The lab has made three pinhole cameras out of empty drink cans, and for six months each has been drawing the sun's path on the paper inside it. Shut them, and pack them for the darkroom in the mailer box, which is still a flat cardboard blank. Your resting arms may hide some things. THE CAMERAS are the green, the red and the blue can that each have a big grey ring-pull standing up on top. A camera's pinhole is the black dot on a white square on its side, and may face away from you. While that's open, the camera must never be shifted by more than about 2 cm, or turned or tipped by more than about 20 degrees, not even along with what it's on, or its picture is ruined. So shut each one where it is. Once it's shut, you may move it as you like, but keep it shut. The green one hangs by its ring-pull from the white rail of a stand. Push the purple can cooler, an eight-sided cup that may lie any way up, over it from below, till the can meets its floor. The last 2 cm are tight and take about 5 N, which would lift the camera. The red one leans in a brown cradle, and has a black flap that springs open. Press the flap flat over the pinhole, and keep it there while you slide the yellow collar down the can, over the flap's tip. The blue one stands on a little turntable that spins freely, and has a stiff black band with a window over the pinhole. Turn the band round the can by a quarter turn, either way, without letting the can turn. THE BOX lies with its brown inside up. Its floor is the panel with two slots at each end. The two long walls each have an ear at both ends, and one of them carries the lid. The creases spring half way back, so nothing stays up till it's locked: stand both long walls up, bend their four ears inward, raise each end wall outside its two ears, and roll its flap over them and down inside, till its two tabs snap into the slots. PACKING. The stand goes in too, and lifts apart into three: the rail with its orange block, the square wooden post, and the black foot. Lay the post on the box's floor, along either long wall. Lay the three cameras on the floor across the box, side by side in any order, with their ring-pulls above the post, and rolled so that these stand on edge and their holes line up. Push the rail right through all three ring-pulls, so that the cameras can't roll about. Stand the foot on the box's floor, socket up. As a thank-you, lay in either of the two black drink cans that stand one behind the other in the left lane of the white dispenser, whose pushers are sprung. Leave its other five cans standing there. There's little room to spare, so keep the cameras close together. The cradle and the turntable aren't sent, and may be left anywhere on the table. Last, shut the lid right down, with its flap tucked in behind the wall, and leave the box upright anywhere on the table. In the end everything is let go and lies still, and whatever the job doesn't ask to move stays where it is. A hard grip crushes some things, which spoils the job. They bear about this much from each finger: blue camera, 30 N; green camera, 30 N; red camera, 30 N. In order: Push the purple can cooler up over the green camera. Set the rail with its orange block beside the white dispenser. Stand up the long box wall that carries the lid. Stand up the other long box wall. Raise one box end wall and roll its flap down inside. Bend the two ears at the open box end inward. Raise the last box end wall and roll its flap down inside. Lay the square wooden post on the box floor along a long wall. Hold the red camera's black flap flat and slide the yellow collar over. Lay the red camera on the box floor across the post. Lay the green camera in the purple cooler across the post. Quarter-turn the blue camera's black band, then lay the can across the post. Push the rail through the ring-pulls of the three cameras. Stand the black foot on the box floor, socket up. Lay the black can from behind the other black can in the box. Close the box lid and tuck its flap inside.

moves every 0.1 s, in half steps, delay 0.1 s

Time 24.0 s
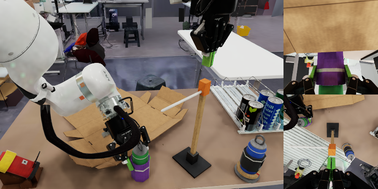C531 R542550366501600500582500558013e614508276 L500630353547568443578499563064e428514304

R500500502500500500536 L500500500500500500520
R500500500500500500527 L500500500500500500511
R500500500500500500517
R500500500500500500507
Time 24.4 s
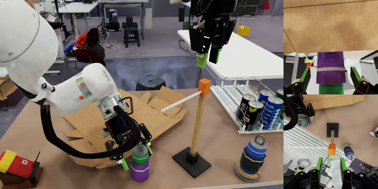C531 R543550366501600500582500558050e614508276 L500630353547568443578499563085e428514304

hold
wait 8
R500518500 L488478515
R500536500 L475456530
R500546500 L466442537
